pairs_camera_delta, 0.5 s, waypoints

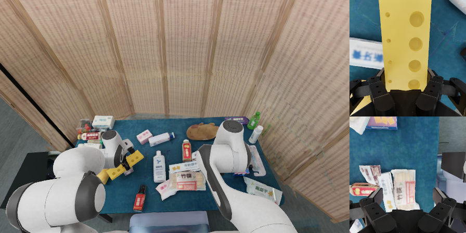R 207 239 857, 1 63 78, 2 78 -63, 85. L -316 304 1081, 1 66 75, 65 57 -50, 63. Camera 1118, -1 -66 -75

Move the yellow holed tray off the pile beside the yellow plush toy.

L: position x=-39 y=+80 z=-56 rotation rx=+0.3 ry=+5.7 rz=+6.0 grip=-40
